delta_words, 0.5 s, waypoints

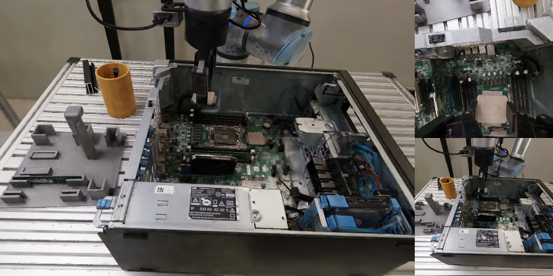R 8 307 427, 0 100 0, 17 0 99, 42. Camera 470, 4 72 70, 100 -5 0

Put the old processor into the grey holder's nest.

R left 145 up 137 near 33 cw 33 close 40
